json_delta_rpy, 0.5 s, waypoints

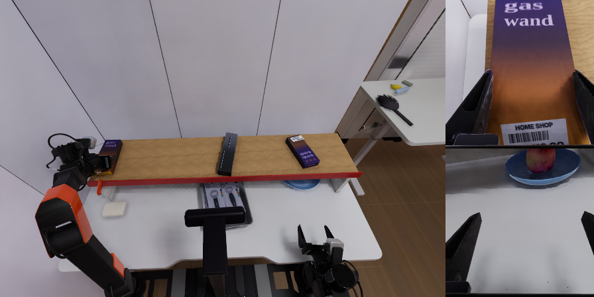R 128 -337 99, 99 -4 -10, -6 -99 -13, 93. L 434 449 177, 81 -3 -59, -3 -100 0, 69. Camera -106 -14 840, 64 -2 -77, -5 -100 -1

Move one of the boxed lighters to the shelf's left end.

{"left": {"position": {"x": 0.2, "y": 0.8, "z": -7.0}, "rotation": {"roll": 0.2, "pitch": 0.3, "yaw": -0.6}, "grip": 0.88}}
